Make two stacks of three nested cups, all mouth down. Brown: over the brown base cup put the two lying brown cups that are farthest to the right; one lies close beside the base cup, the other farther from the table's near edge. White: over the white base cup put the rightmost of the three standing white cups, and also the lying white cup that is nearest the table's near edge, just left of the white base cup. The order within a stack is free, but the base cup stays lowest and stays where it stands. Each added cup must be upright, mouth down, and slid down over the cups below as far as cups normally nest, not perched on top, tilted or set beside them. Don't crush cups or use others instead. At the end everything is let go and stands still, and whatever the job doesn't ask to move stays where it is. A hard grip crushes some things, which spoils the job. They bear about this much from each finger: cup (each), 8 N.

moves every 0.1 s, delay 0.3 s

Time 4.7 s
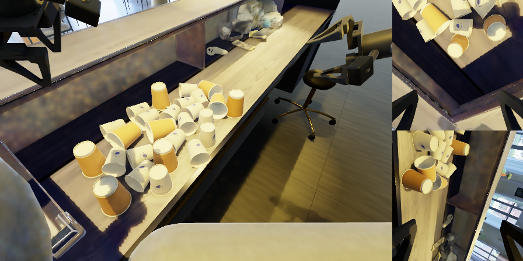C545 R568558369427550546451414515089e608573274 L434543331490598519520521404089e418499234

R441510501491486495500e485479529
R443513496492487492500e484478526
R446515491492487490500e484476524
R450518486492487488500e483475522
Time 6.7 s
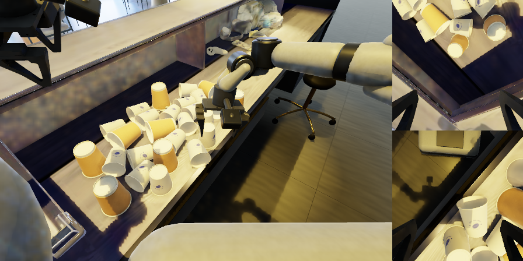C545 R514604344495596474401493493089e578532305 L434543331490598519520521404089e418499234

R514504502502499491500e495492500
R511503502502499493500e496494500
R507502502501499496500e497496500
R505501502e499498500
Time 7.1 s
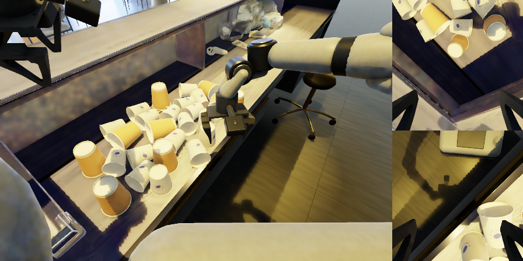C545 R520607343509597476401507490089e576528305 L434543331490598519520521404089e418499234

R503500502
R502500501
R502500501
R502500501
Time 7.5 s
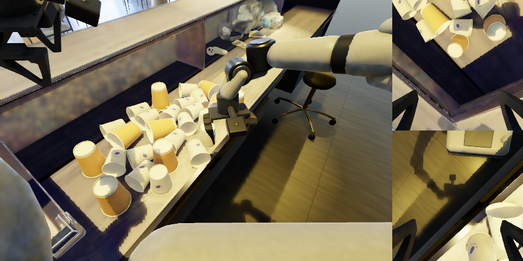C545 R522608344513596476401511490089e575527305 L434543331490598519520521404089e418499234

R502500500
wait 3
B504502506
B508505511
B512507515
B515509517
B516510517
B516510517
B516510517
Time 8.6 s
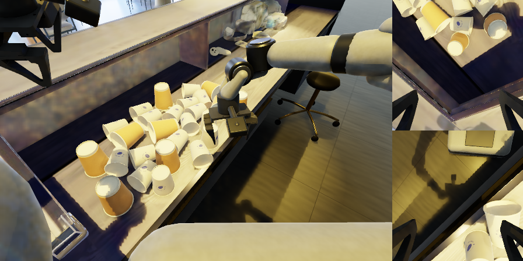C545 R522608345514596477401512490089e574526305 L433543331490598519520521404089e418499234

B516510517
B516510517
B516510517
B516510516
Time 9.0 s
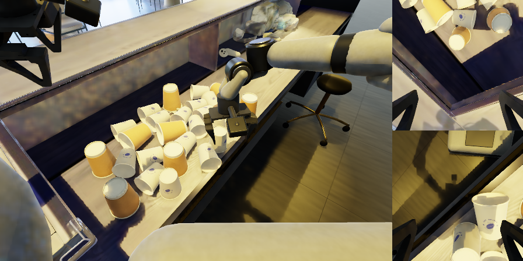C546 R523607343514596477401512490089e575525304 L434542330490598519519521404089e418498234

B516510517
B516510517
B516509517
B516509517
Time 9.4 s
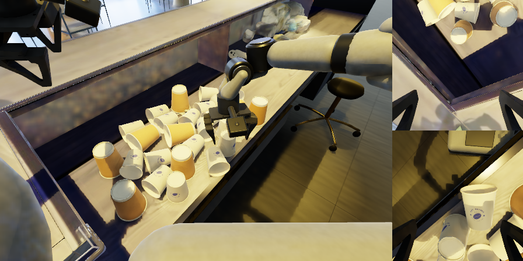C546 R525606345514596477401512490089e576525306 L436542332490598519520521404089e420498236

B516509517
B516510516
B512507511
B508505506
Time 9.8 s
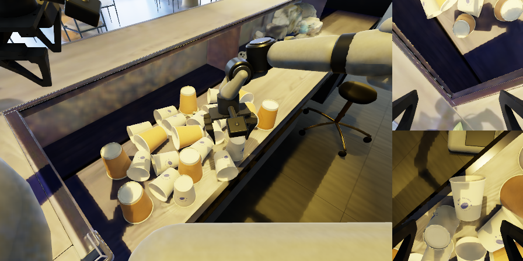C546 R526607346514596477401512490089e578525306 L438542333490598519519521404089e421498237

B505503503
hold
hold
hold
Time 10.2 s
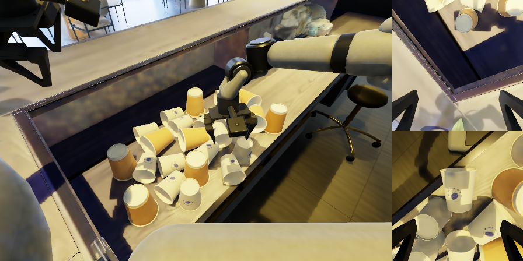C546 R525604342514596477401512490089e577523302 L436540329490598519519521404089e420496232

hold
R501514496500500497488
R503528490499499495488
R502536485497498495495
R501538484497499497500e491513504
R501536486498500498500e492511503
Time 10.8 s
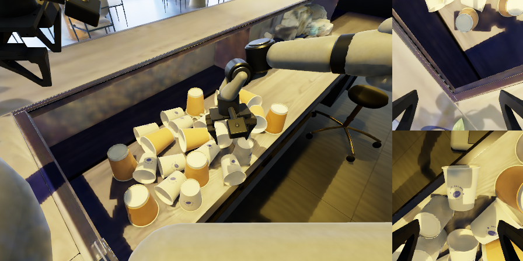C546 R527606342518596478402516490079e577523302 L436540329490598519519521404089e420496232

R504530491
R502524492499500500500
R501516494
R501515494
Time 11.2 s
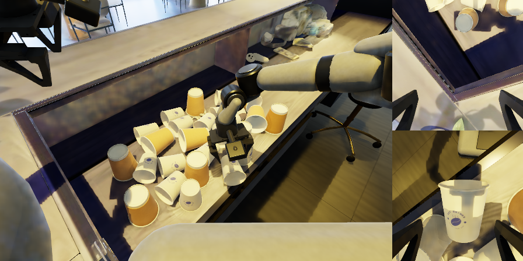C546 R528620336524594476403521487076e574528303 L436540329490598519519521404089e420496232

R501514495
R502515494
R502514494
R501512495
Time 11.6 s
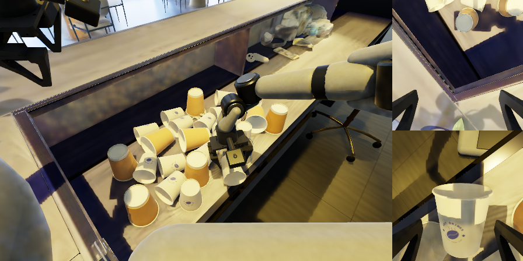C546 R529626335524594477403521487076e574531304 L436540329490598519519521404089e420496232

R502511495
R502510496
R502510496
R502510496
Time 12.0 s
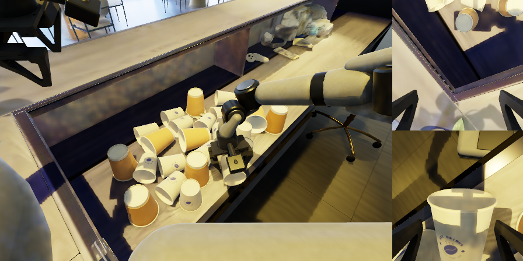C546 R530630334524594476403521486076e574534304 L436540328490598519519521404089e420496232

R501507496
R500505497
R500503498
R500503498
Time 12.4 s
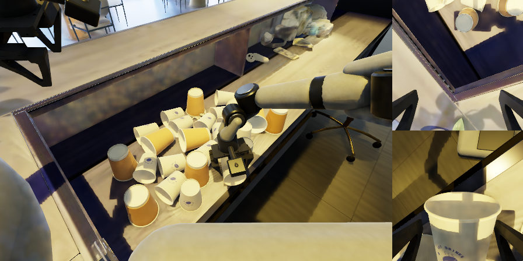C546 R530632333524594476403521486076e575535304 L436540328490598519519521404089e420496232

R500503498
R500503498
R500503498
R500502499
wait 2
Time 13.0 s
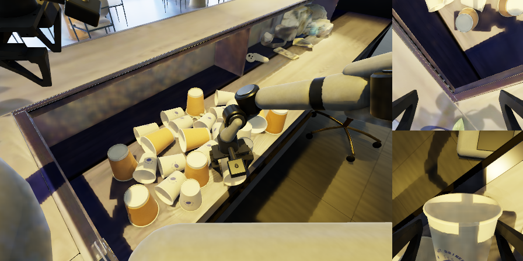C546 R531633333524594476403521487076e575535304 L436540328490598519519521404089e420496232

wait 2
R499500499500500499495
R500500500500500499495
R500500500500500499495
R501499500500500500495
R500499499500500500495
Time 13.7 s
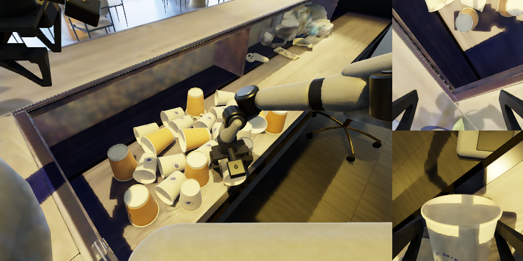C546 R530633333524594476403521487073e575536304 L436540328490598519519521404089e420496232

R499499499500500500495
R500499500500500500495
hold
R501500500500500500509
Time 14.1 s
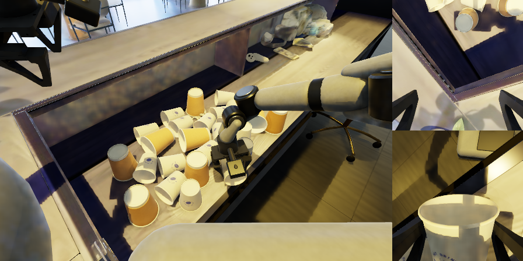C546 R530634333524594476403521487067e574536304 L436540328490598519519521404089e420496232

R501500500
hold
hold
hold
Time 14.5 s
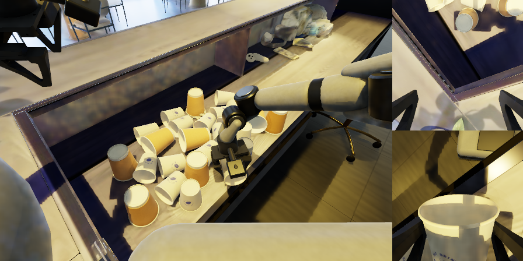C546 R531634333524594476403521487066e575535303 L436540328490598519519521404089e420496232

R500484498505499501500
R500468496510499503500
R499454501515499505500
R501451505519500505500
R499456505519499504500
R494461506519499504500
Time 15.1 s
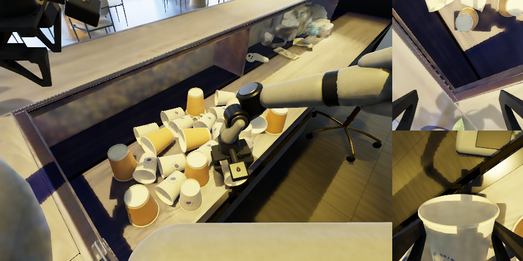C546 R530626330521596483403519488066e580528301 L436540328490598519519521404089e420496232

R489468511519499505500
R486474511519498505500
R483482515519498505500
R479487516518497506500
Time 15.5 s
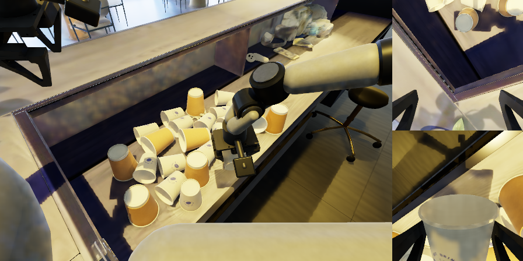C546 R527609332515598510402516491066e587513293 L436540328490598519519521404089e420496232

R479492518518497506500
R479495517518497506500
R483496516517496506500
R488497515516494507500
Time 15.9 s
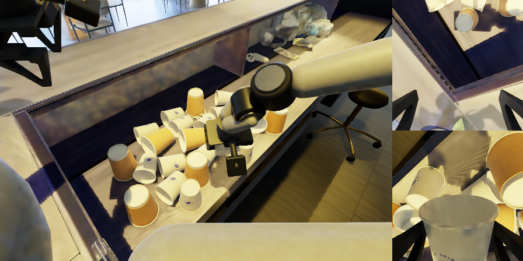C546 R521602338507593536401510493066e589509290 L436540328490598519519521404089e420496232

R498499514516493507500
R505500512516493507500
R514499512515493507500
R519499511514492508500
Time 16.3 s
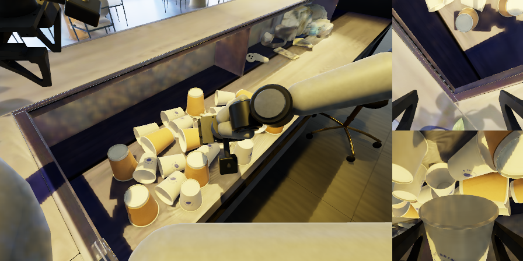C546 R516600346497581559401504488066e589510289 L436540328490598519519521404089e420496232

R527500511514491508500
R533502510513490507500
R536504511514491506500
R533505510514491506500
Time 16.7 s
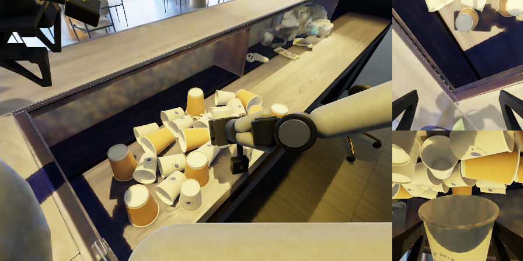C546 R521599350480564574403498476066e595512285 L436540328490598519519521404089e420496232

R518506504507494504500
R515508503507494504500
R512506504511490506500
R515512501507494503500e510520498
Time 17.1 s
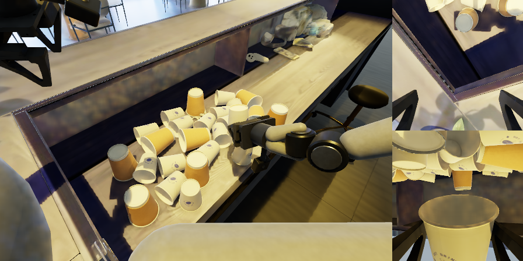C546 R534600354466548581407495463066e601515280 L436540328490598519519521404089e420496232

R511513499506495503500e509521498
R504507502508493505500
R506510502507494503500
R502507501505495502500
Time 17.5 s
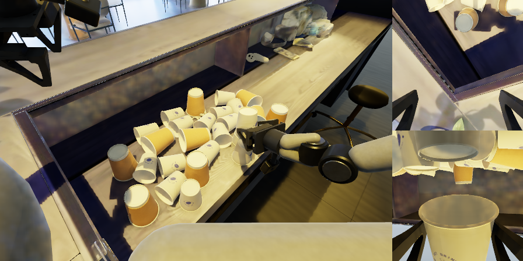C546 R539603355455536582411494454066e604521280 L436540329490598519519521404089e420496232

R498504501505495503500
R498504502506495503500
R499508500505495503500
R498508500505495503500
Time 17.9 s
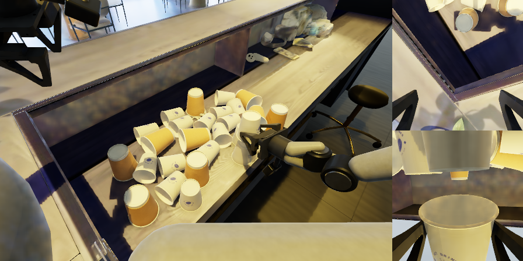C546 R541606355448527581415495448066e605528281 L436540328490598519519521404089e420496232

R497505500504496502500
R497502500502498501500
R497499501
R497498502
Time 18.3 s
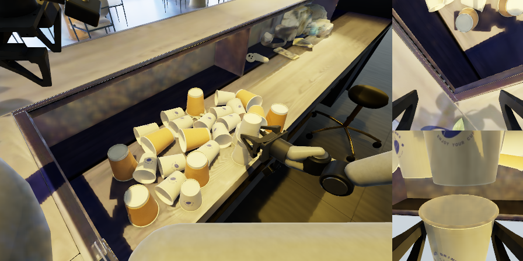C546 R542608355443519580418496443066e604533282 L436540328490598519519521404089e420496232

R498499502
R498499501
hold
hold
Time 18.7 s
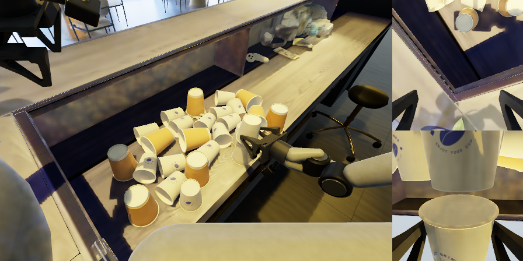C546 R542609355443518580418496442066e604535282 L436540328490598519519521404089e420496232

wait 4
R499503499
R499506498
R500508498
R501508500
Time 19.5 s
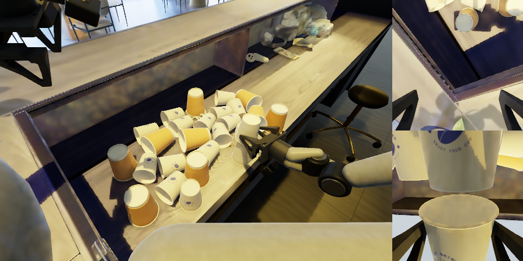C546 R541609355442518579419496442066e604535283 L436540328490598519519521404089e420496232

R501507501
R500507501
R500506501
R501506501e494502505
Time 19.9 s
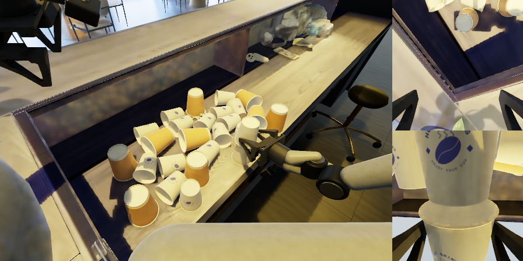C546 R541612355441518579419496441066e604537283 L436540328490598519519521404089e420496232

R501506501e494502505
R501507500
R503509502
R504514501
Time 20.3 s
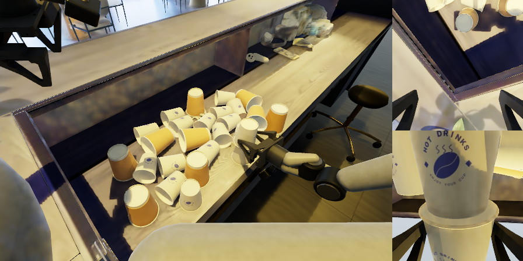C546 R540614355440517579420496440066e602540284 L436540328490598519519521404089e420496232

R502518499
R500515500
R500511501
R501507501
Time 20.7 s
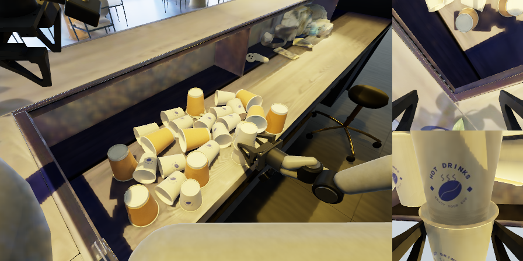C546 R541618355441517579420497441066e601542286 L436540328490598519519521404089e420496232

R501505500
R501506501
R500508501
R500508500e494505504
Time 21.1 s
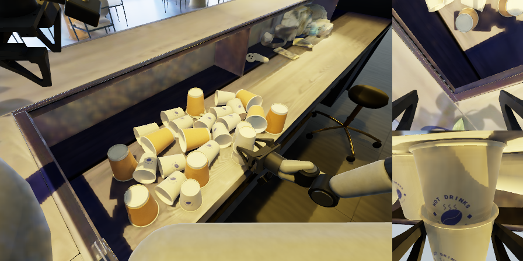C546 R541622355442518579419496441066e600546286 L436540328490598519519521404089e420496232

R500508499e493505504
R500506498
R501502500
R502502500
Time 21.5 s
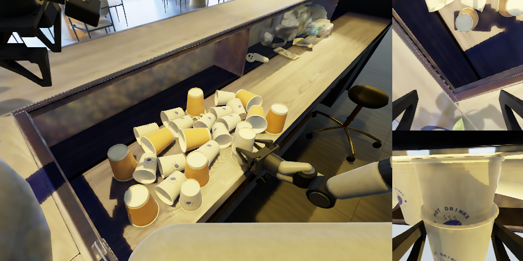C546 R541624355441517579419496441066e599548287 L436540328490598519519521404089e420496232

R502502500
R503501500
R503502500
R502501499
hold
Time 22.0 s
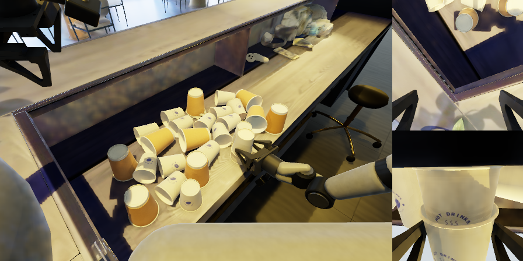C546 R540625355441516579420496441066e598549288 L436540328490598519519521404089e420496232

hold
R500500500500500500514
R500500500500500500512
R500500500500500500506
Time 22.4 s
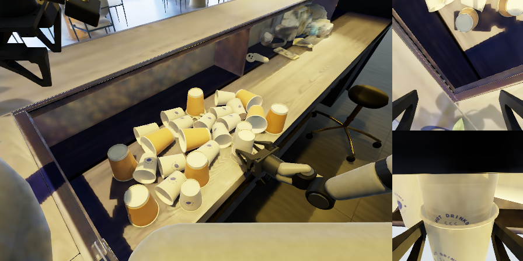C546 R541625355441517579419496441066e598549288 L436540328490598519519521404089e420496232

hold
hold
hold
R500494500498501499510
